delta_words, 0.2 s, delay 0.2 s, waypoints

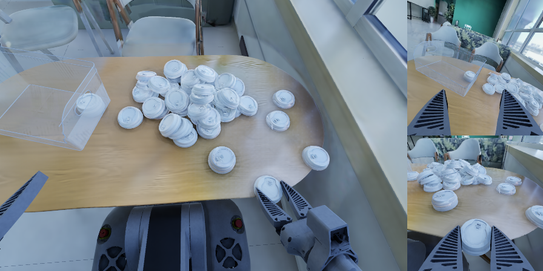R 201 522 119, -21 57 79, 97 0 26, 66. L -342 359 84, -4 35 93, 94 -32 16, 119. Camera 545, 2 88 48, 100 -3 0

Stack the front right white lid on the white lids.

R right 1 up 1 away 1 tipaway 0 close 11
